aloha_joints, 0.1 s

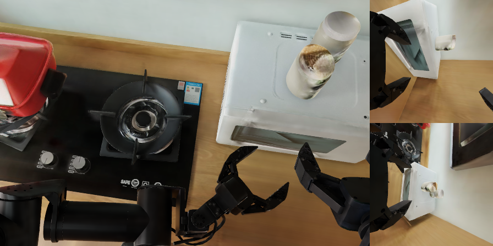R joints 7 -50 -25 -155 -124 60 -73, 371 -221 385, 79 14 -60, 16 -99 -1, 103. L joints -28 22 -83 -96 32 -4 37, 388 -180 161, 75 -64 -19, -65 -76 0, 103. Camera 158 -10 890, 36 8 -93, 23 -97 0
[-0.491, 0.377, -1.456, -1.675, 0.551, -0.063, 0.641, 1.00, 0.116, -0.868, -0.438, -2.699, -2.164, 1.046, -1.265, 1.00]

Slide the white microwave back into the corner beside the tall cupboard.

done
